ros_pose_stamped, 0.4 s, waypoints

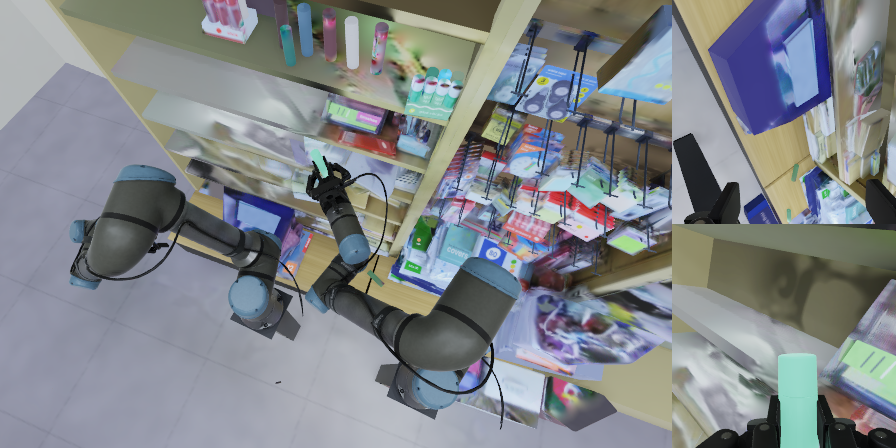R 419 246 966, 73 67 -13, 68 -69 27, 27. L 100 740 586, 48 -42 -77, 81 -12 57, 88. Camera -68 -25 1875, 34 15 -93, 41 -91 0
right_pose: {position: {x: 0.4189, y: 0.2461, z: 0.9663}, orientation: {x: -0.656, y: -0.365, z: -0.642, w: 0.154}}
right_gripper: {position: 0.0271}
left_pose: {position: {x: 0.1002, y: 0.7403, z: 0.5861}, orientation: {x: 0.746, y: 0.574, z: 0.066, w: 0.332}}
left_gripper: {position: 0.0875}

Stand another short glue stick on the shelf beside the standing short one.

right_pose: {position: {x: 0.4398, y: 0.2673, z: 1.1230}, orientation: {x: -0.648, y: -0.268, z: -0.689, w: 0.181}}
right_gripper: {position: 0.0000}
left_pose: {position: {x: 0.1004, y: 0.7404, z: 0.5861}, orientation: {x: 0.746, y: 0.573, z: 0.066, w: 0.332}}
left_gripper: {position: 0.0876}
